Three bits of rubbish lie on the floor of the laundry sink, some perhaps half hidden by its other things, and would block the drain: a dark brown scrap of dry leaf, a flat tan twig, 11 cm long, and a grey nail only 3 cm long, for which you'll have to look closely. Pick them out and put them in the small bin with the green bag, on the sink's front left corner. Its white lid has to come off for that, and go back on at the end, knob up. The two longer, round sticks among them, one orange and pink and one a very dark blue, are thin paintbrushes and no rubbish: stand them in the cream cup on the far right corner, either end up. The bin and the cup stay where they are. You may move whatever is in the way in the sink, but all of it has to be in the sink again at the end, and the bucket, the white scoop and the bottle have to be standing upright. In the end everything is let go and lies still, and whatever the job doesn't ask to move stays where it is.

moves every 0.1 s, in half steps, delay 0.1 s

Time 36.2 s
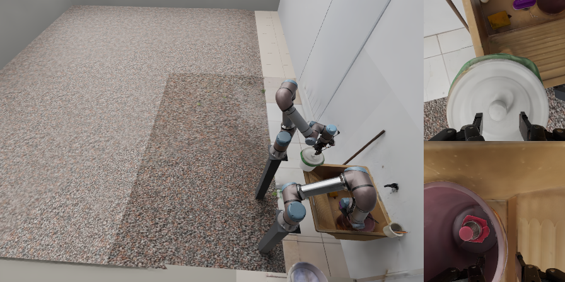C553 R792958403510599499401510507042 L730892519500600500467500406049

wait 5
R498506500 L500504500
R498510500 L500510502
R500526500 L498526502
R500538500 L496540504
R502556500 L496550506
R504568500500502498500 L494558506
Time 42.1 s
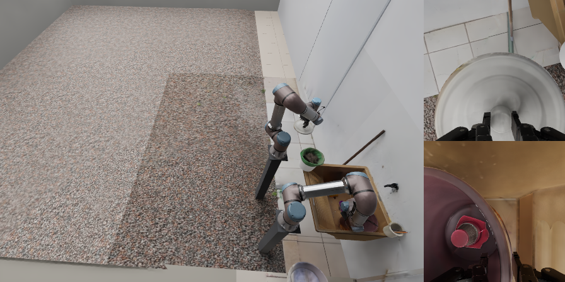C553 R799973402510599499401510507033 L724890594500600500467500406029

R488420504
R483408528502516498500
R477402550504528496500
R468418593506550494485
R461436627510570494485
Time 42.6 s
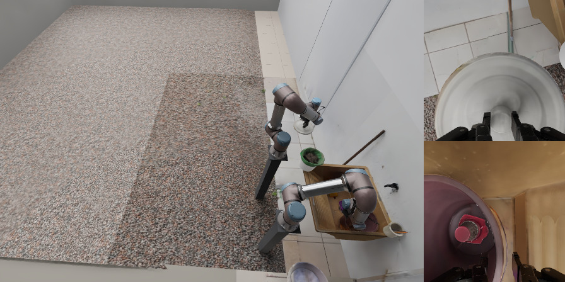C553 R797962406511599499402511515033 L724890594500600500467500406029

R459468655512588492485
R460494671516602492490
R473536661516608490495
R483572648518612490500
R503620622518614490500
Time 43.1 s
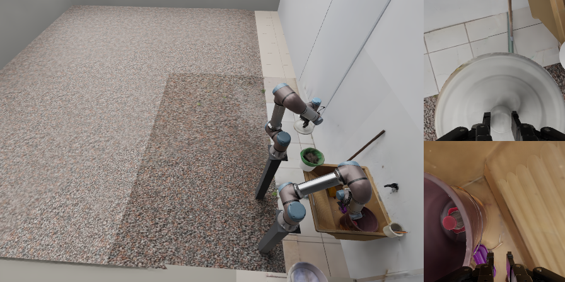C553 R792960429515599500421512560019 L724890594500600500467500406029

R518654600518614490500
R530680579518614490500
R537694565518612492500
R549692539516600492500
R556686517514588494500
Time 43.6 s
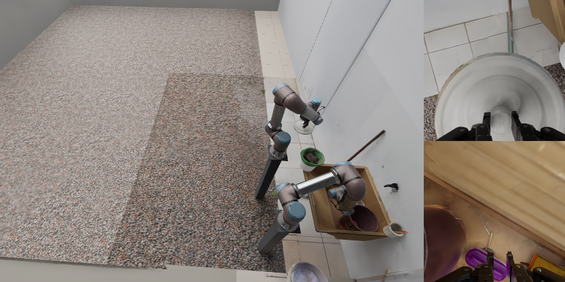C553 R796985442519598498468508595019 L724890594500600500467500406029

R564668489510564494500
R565654469506546496500
R559630461504528498500
R551610461502516498500
R535584471500508500500
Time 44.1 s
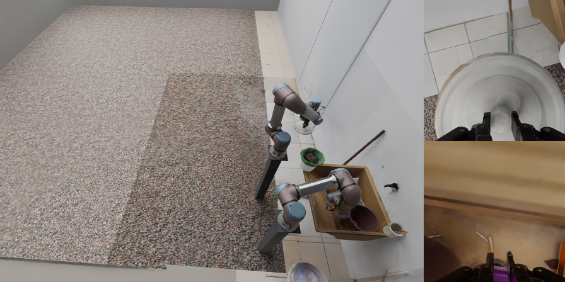C553 R805999440521598497496504600019 L724890594500600500467500406029

R524564481
R514542488
R508524492
R504514496
R502506496
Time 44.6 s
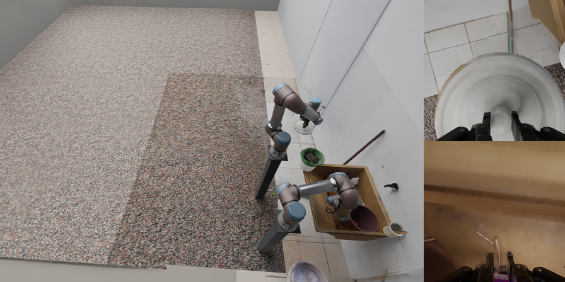C553 R807999438521598496497504600019 L724890594500600500467500406029

hold
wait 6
R502502502
R502504502
R502506502
R502506500
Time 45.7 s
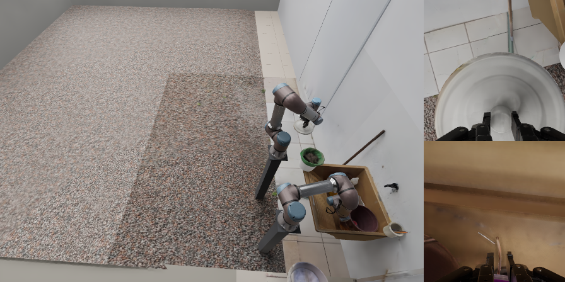C553 R808999437521598496497504600019 L724890594500600500467500406029

R502508500
R502508500
R502508500
R502508500
R502508500
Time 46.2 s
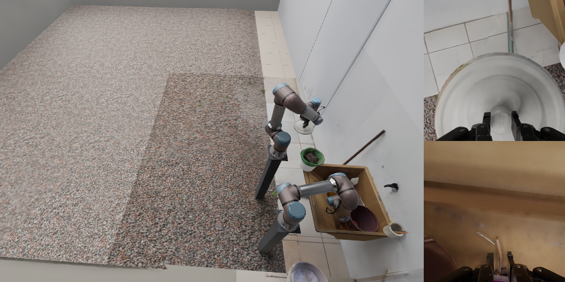C553 R808999437521598496497504600019 L724890595500600500467500406029

R502508500
R502508500
R502508500
R502508500
R502508500
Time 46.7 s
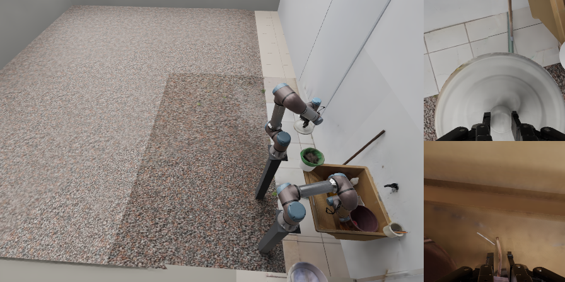C553 R809999437521598496497504600019 L724890595500600500467500406029

R502508500
R502508500
R502508500
R502508500
R502508500
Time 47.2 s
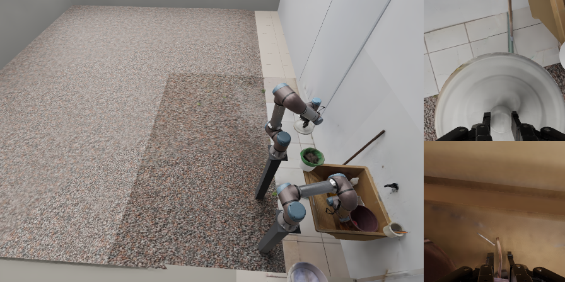C553 R809999437521598496497504600019 L724890595500600500467500406029

R504508500
R504508502
R504510502
R502510502
R502510500
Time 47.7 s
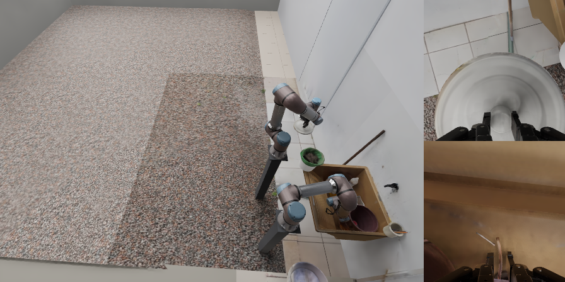C553 R810999437521598496497504600019 L724890595500600500467500406029

R502508500
R500506500
R500506500
R500506500
R500508500
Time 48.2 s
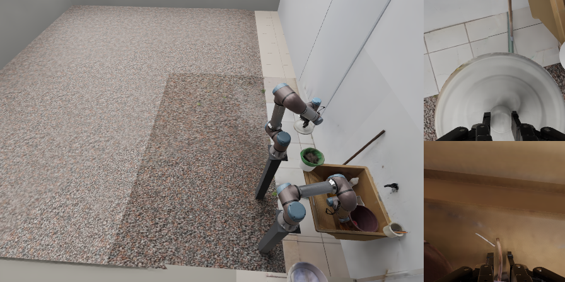C553 R810999437521598496497504600019 L724890595500600500467500406029

R500508502
R500508502
R500506502
R500500500
R500500500
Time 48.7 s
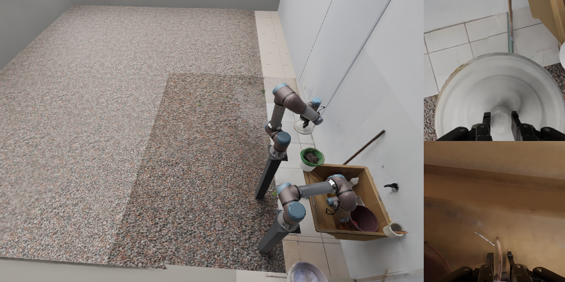C553 R810999437521598496497504600019 L724890595500600500467500406029

R500498500
R500496500
R500494500
R500492500
R500490500
R502490502
R504492502
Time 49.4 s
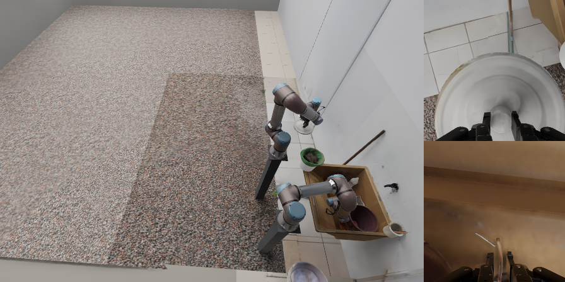C553 R810999437520598496497504600019 L724890595500600500467500406029

R502494502
R500498504
R498500504
R496502506502500498500
R496502506
R498502504
R496502504
R496502502
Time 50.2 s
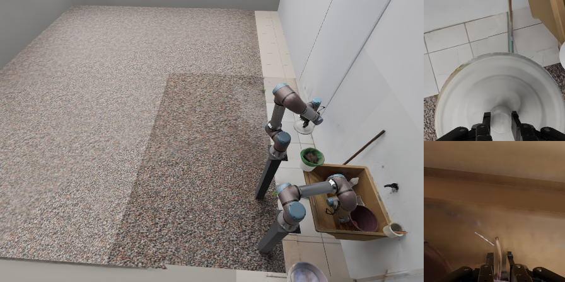C553 R810999437521598497497504600019 L724890595500600500467500406029

R496502502
hold
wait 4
R502502498
hold
R502502498500500500481
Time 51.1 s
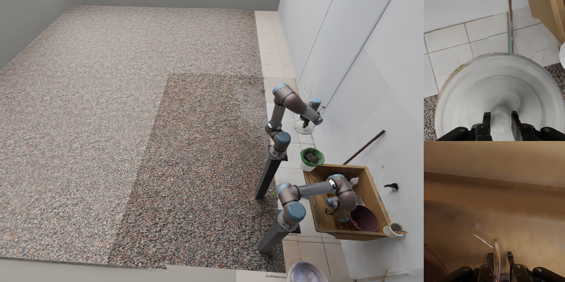C553 R809999438521598497497504600019 L724890595500600500467500406029

R502502498500500500481
R502500498500500500481
R500500498
R500500498500500500492
R500500500500500500495
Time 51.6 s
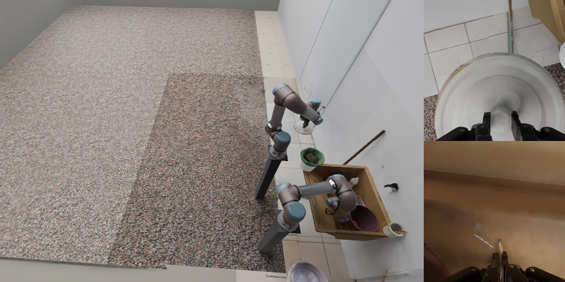C553 R810999437521598497497504600005 L724890595500600500467500406029

R500500500500500500495
R500498500498500504495
R500494502496502510495
R500488502492502520495
R500480504489504528495
R498474506487504532495
R498468508487504534495
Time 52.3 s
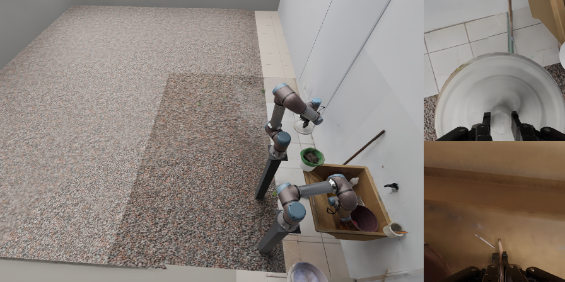C553 R809999437512599494498507600005 L724890595500600500467500406029

R490468508491502534495
R484470506493502532495
R476470507497500530495
R470472507499500528495
R464474509501500526495
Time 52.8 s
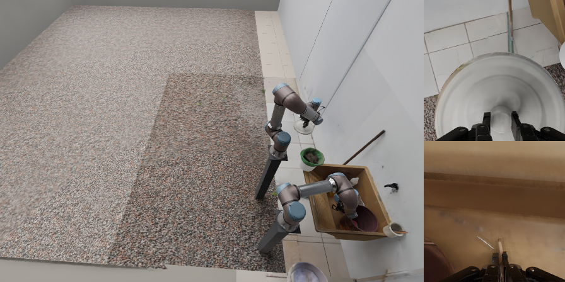C553 R807999438495599489498511599005 L724890595500600500467500406029

R460474509503500524495
R458474509502500522495
R458474509502500520495
R464476507502500516495
R472478507500500512495
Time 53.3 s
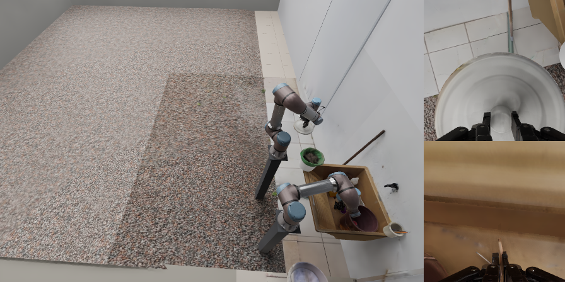C553 R800999439482598490496509600005 L724890595500600500467500406029

R482482504500500506495
R490486504
R496490504
R498492504
R500494504
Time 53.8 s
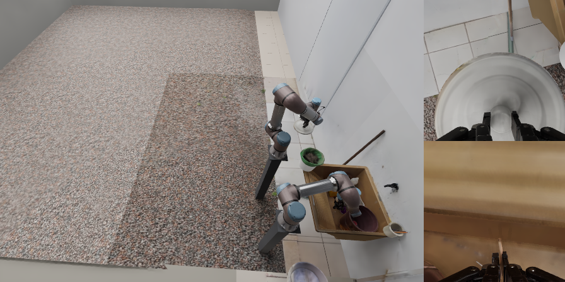C553 R798999439480597490496509600005 L724890595500600500467500406029

R502494504
R502496504
R502498502
hold
hold
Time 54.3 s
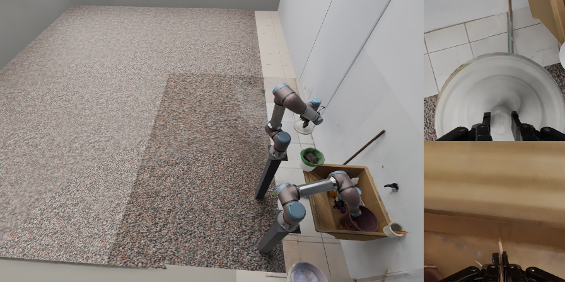C553 R798999439480598490496509600005 L724890595500600500467500406029

hold
R500492502
R498482504
R492452510
R484424516
R469384527
R457352535
R441326541
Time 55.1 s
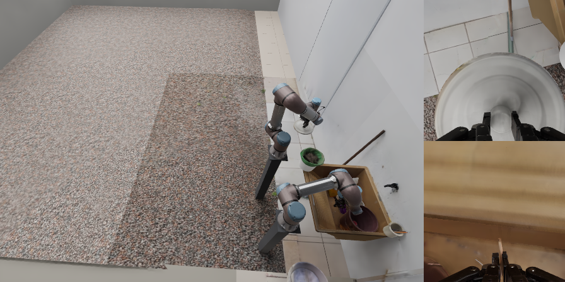C553 R796999442480598490496509600005 L724890595500600500467500406029

R431308547
R423298552
R417292554502498500495
R413294560504490496495
R409296566506484494495
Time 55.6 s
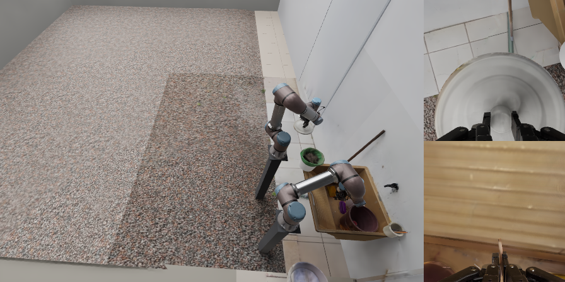C553 R786973450481598491496509600005 L724890595500600500467500406029

R404302576508474488495
R400308584512468484495
R396312590514460480495
R396314594516456478495
R394314596515454476495
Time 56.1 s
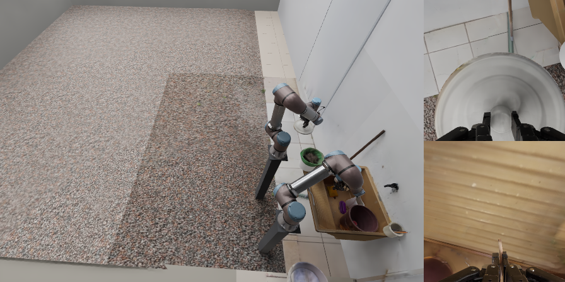C553 R772943462490599494481504598005 L724890595500600500467500406029

R394316596515452476495
R394316598515452474495
R392316598515452474495
R392322602515454476495
R390330604515456476495
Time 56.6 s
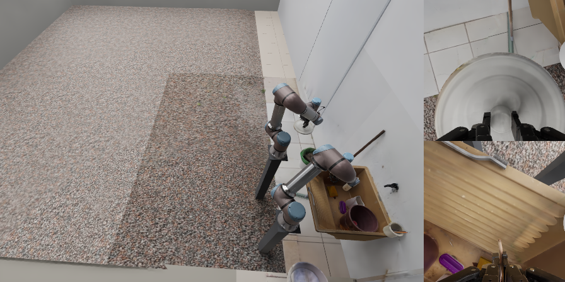C553 R756915477504600501458501591005 L724890595500600500467500406029

R386358616514462480495
R383384629512468484495
R377426645508478488495
R373460659504486494495
R383498653502492496495
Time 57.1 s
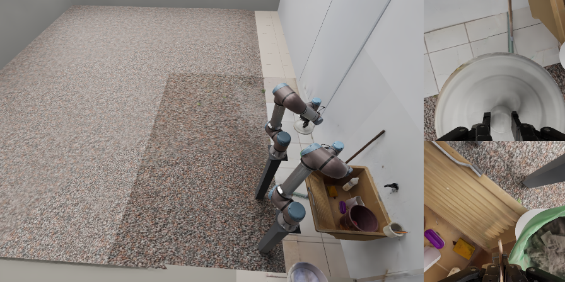C553 R737897499512599509442500582005 L724890595500600500467500406029

R393526642
R418562608
R440584579
R463596549
R481602526
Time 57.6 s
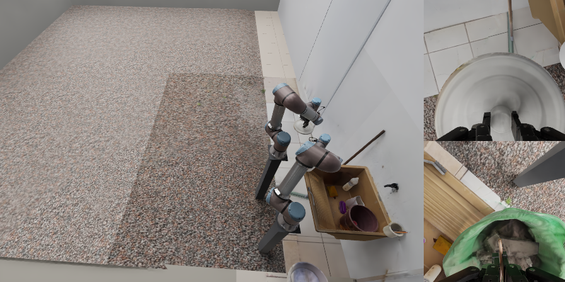C553 R726905514513599509441500581005 L724890595500600500467500406029

R490590512
R494574504
R496552500
R498534498
R498520498
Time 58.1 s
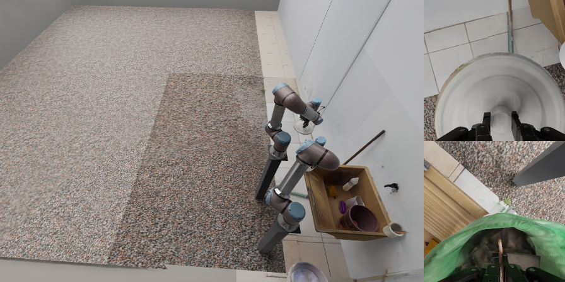C553 R725914516513599510441500581005 L724890595500600500467500406029

R500512498
R500508498
R500508498
R500506498
R500504498
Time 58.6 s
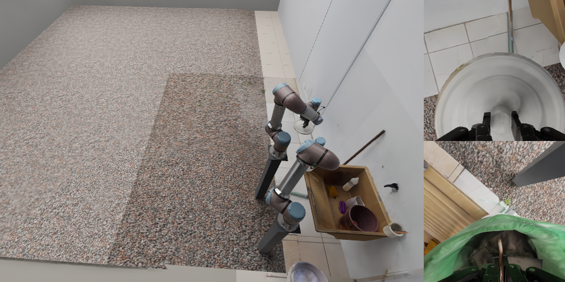C553 R725916515513599509441500581005 L724890595500600500467500406029

hold
hold
hold
hold
R500498500500500500520
R500498500500500500520
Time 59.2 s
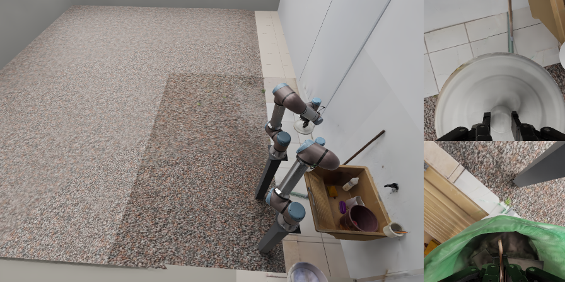C553 R725916515513599509441500581005 L724890595500600500467500406029

R500498500500500500520
R500498500500500500520
R500492500500500500511
R500486502
R500464502
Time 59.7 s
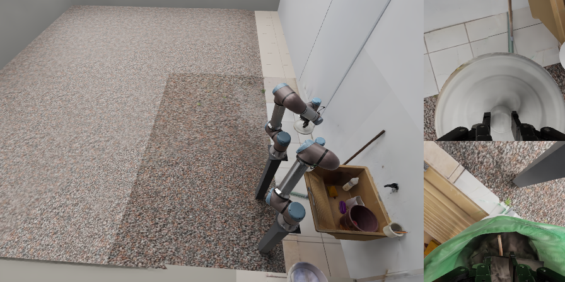C553 R724916515513599509441500581025 L724890595500600500467500406029

R500444502
R508416494
R514396486
R535398459
R557406437
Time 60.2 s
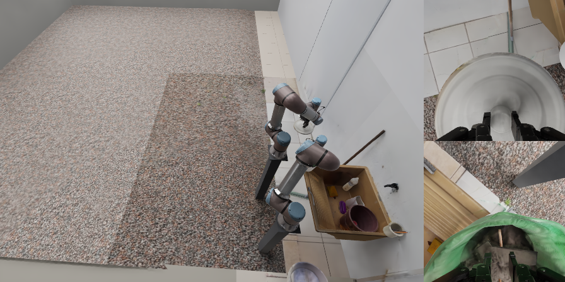C553 R725905514513599509441500581025 L724890595500600500467500406029

R584430402500500500489
R605454374500500500489
R619486357498498502489
R627512351496496504490
R623554361492492506500
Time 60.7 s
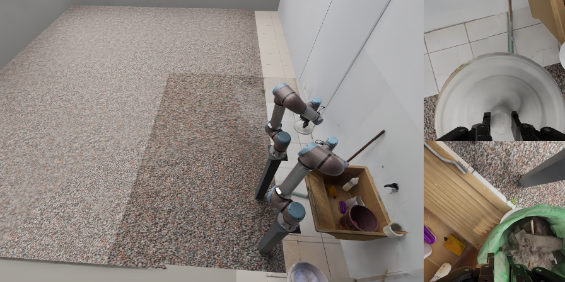C553 R740898497512599508441501581014 L724890595500600500467500406029

R617588373488490510500
R608628388484486514500
R602656400482482516500
R598674410480480518500
R596686414478480518500
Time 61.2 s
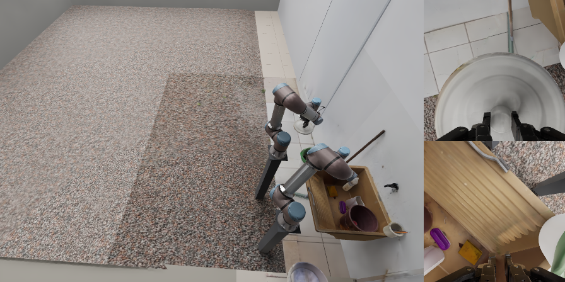C553 R757914480506600502436502576014 L724890595500600500467500406029

R594690416476478519500
R592694416476478521500
R592696416476478521500
R592696416476478521500
R592696416476478521500
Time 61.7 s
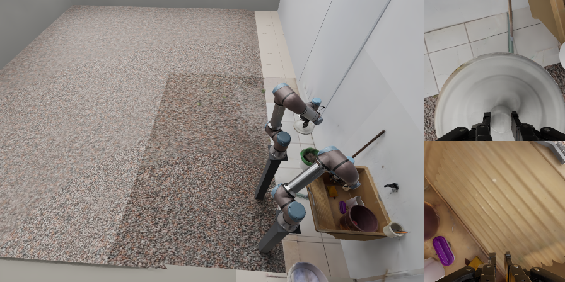C553 R772945466495599488426504567014 L724890595500600500467500406029

R592696418476478521500
R590696418476478521500
R590696418476480521500
R590696416478482518500
R592696416480484516500
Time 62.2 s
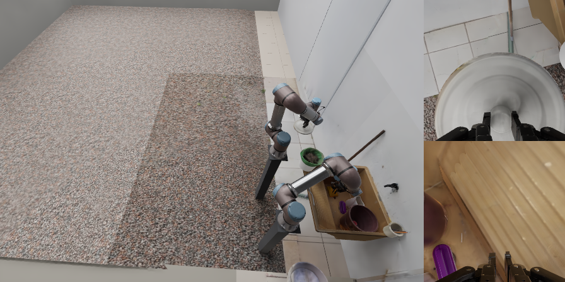C553 R786974454487596475419504558014 L724890595500600500467500406029

R590694416486488512500
R590692416490492508500
R578682420494494504500
R568672423
R551648433
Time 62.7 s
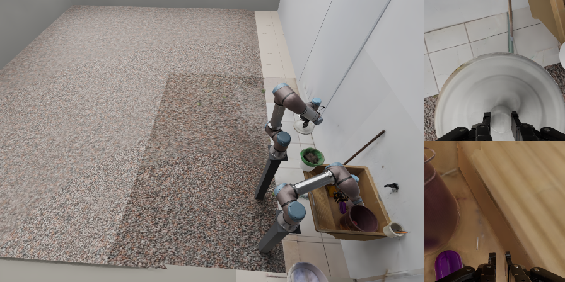C553 R798999443484594470416503555014 L724890595500600500467500406029

R535626441
R523594456
R513570468
R508546480
R504528488
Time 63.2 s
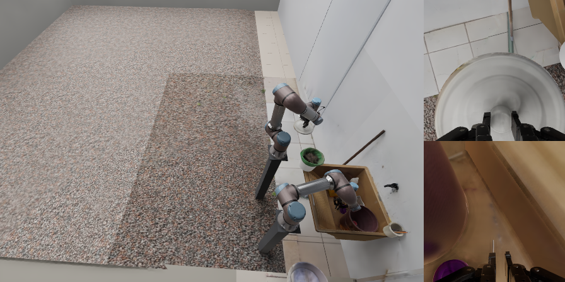C553 R803999436484594470416503554014 L724890595500600500467500406029

R502516494
R500510496
R500506498
R500504498
hold
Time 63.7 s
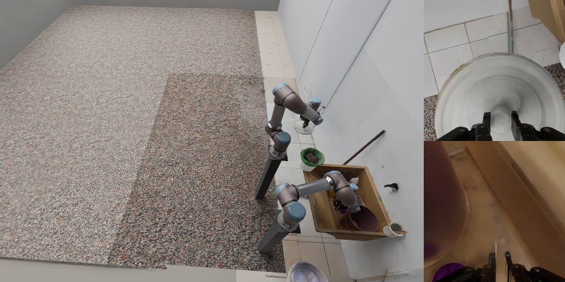C553 R803999435484594470416503554014 L724890595500600500467500406029

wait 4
R500504498
R500510496
R502522490
R502532486
R502532486
R502530486500500502500
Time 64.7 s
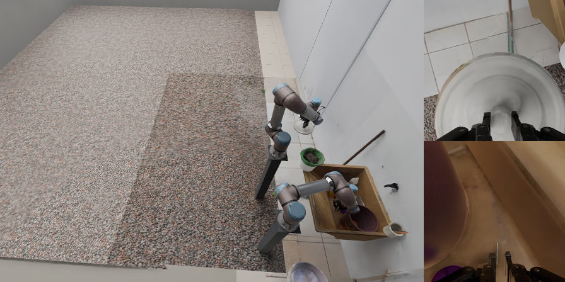C553 R803999434484594470416504554014 L724890595500600500467500406029

R500524490
R500518492
R498512494
R498510496
R498506496
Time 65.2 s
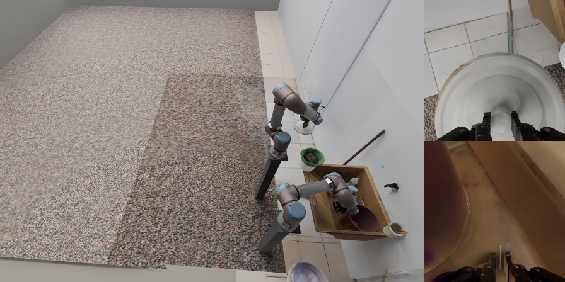C553 R803999433484594470416503554014 L724890595500600500467500406029

R498504498
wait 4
R498500500
hold
hold
R498500500500500500486
R498500500500500500486
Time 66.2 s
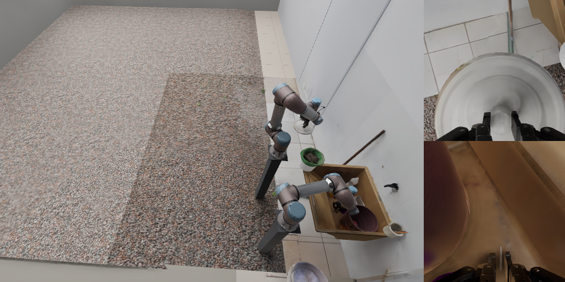C553 R803999432484594470416503554014 L724890595500600500467500406029

R498500500500500500486
hold
R498500500500500500495
hold
hold
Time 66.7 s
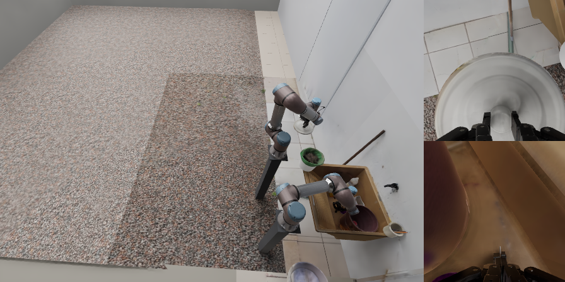C553 R803999432484594470416503554002 L724890595500600500467500406029

R498492504
R498484508
R494460520
R491436532
R481398550
R467370565
R454342579
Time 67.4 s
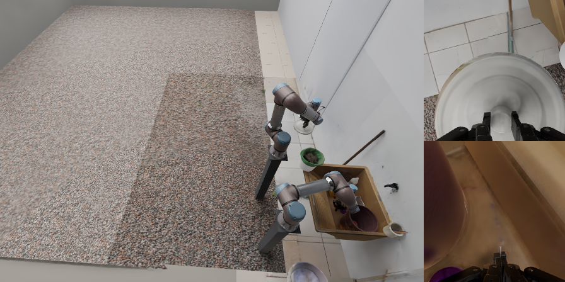C553 R801999436484594470416503554002 L724890595500600500467500406029

R442324589
R434310595
R428304598
R424300600
R422298600
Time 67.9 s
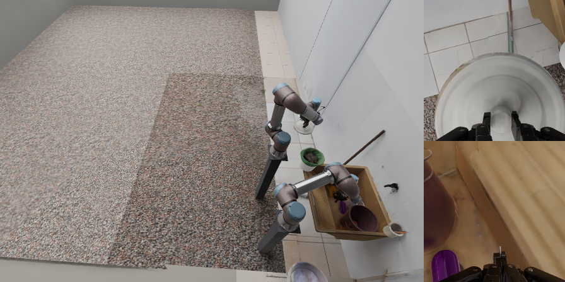C553 R793988450484594470416503554002 L724890595500600500467500406029

R422296602
R422296602
R422296602
R422296600
R422296600
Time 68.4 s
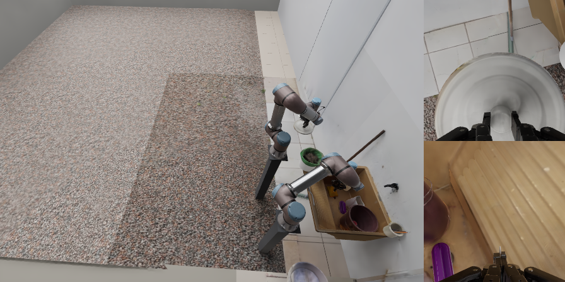C553 R781958465484594469416503554002 L724890595500600500467500406029

R420296600
R420298600
R420298600
R418298600
R418296600
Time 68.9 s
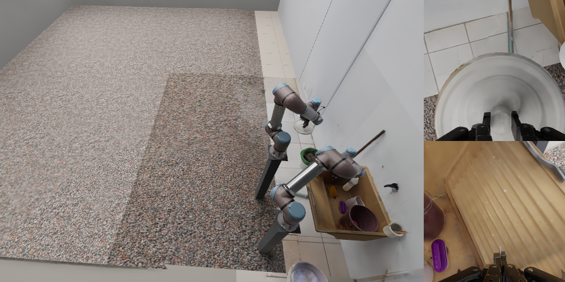C553 R770928479484594469416503554002 L724890595500600500467500406029

R412304602502498500498
R406314604504496498498
R392346612510488496498
R379376621516482494498
R363420633526474491498
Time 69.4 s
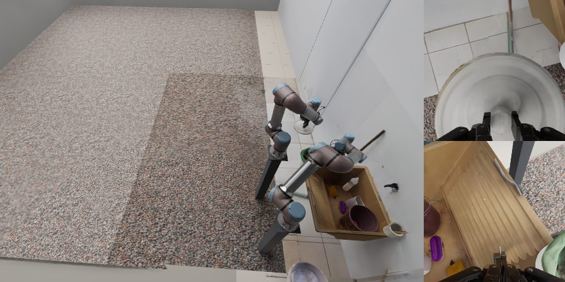C553 R754900497486595472414503551002 L724890595500600500467500406029

R349456639532468489498
R357494631534466489498
R367522621534466489498
R396552592526474491498
R423576568520480494498
